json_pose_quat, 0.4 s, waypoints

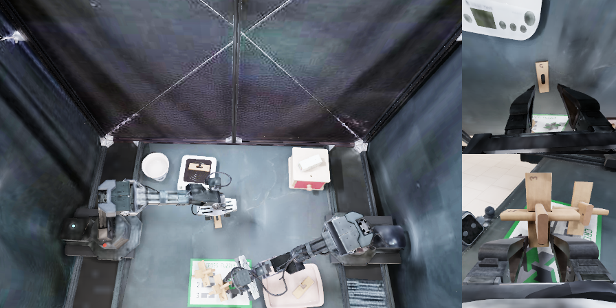R -184 18 46, -32 81 -49, 93 37 0, 27. L 75 60 42, 0 -2 -100, 16 -99 2, 49. Camera -222 7 1257, 43 0 -90, 2 -100 1
{"right": {"position": [-0.184, 0.018, 0.046], "rotation": [0.417, -0.484, -0.714, -0.286], "gripper": 0.027}, "left": {"position": [0.075, 0.060, 0.042], "rotation": [0.009, 0.997, 0.078, 0.000], "gripper": 0.049}}

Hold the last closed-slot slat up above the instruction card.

{"right": {"position": [-0.190, 0.011, 0.039], "rotation": [0.415, -0.488, -0.716, -0.277], "gripper": 0.000}, "left": {"position": [0.080, 0.062, 0.042], "rotation": [0.005, 0.996, 0.087, -0.001], "gripper": 0.050}}
